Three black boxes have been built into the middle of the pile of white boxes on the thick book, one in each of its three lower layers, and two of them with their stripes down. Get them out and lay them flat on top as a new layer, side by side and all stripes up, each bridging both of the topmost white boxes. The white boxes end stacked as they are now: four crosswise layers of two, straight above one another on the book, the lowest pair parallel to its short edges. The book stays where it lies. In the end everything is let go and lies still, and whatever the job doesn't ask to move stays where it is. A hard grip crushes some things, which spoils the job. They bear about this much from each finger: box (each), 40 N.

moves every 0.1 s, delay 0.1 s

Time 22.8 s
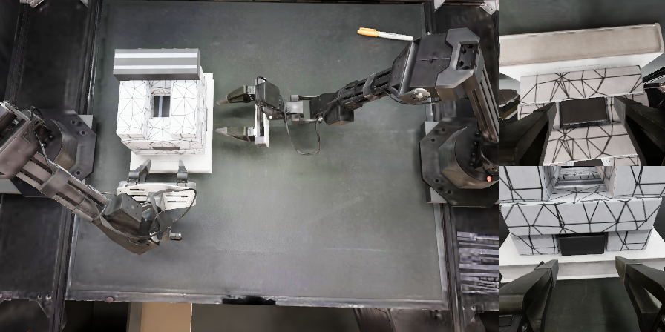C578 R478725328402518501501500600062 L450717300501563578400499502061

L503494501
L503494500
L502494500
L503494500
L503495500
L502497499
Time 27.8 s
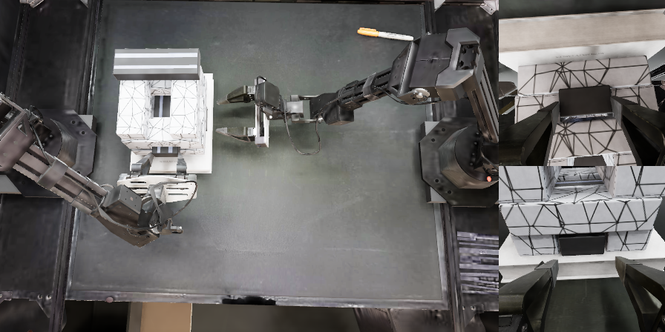C578 R478725328402518501501500600062 L451715302502563578400500502055

L502501491500501499508
L501499496499500499505
L499498501
L499498502494500500500
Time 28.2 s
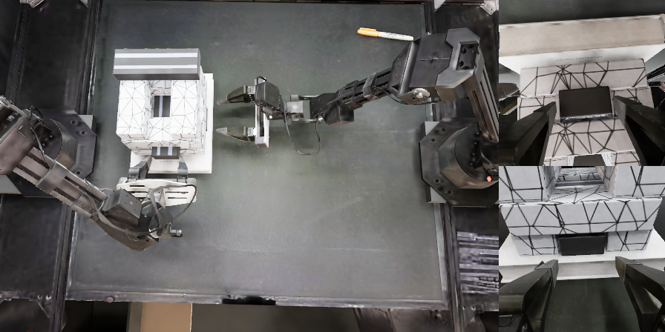C578 R478725328402518501501500600062 L451715301502563578400500502061

L500499504490500500500
L500501506486499499500
L500501506484499499500
L500501505483500499500
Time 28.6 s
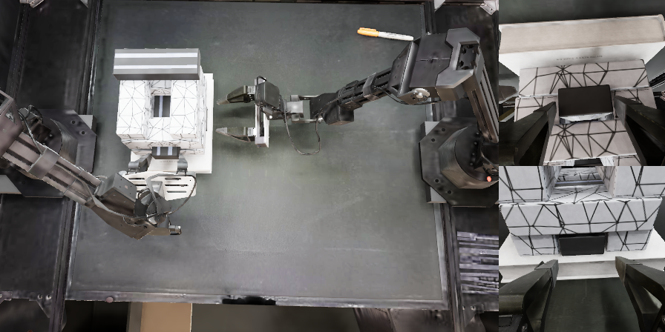C578 R478725328402518501501500600062 L451715303501572569400500502061

L499501505483500499500
L499501504486500500500
L500501502489500500500
L500501500494500500500
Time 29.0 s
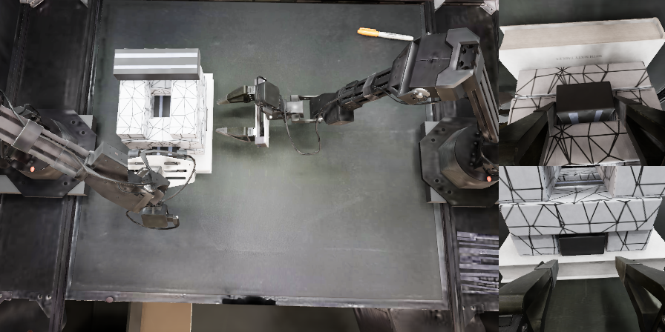C578 R478725328402518501501500600062 L450715305501584555400500501061

hold
L500502499
L500501498
hold
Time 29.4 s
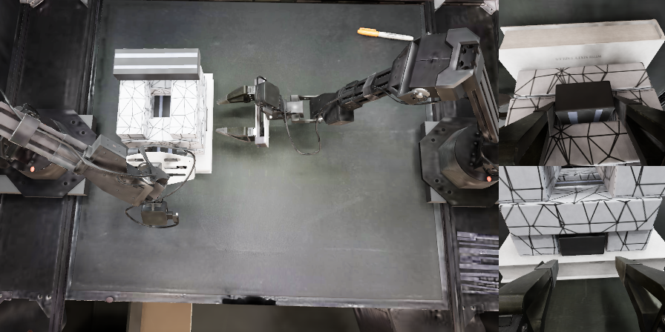C578 R478725328402518501501500600062 L450715305501585552400500501061

hold
L500501499500501500482
L500501499500501500482
L500501500500500500489
L500500500500500500490
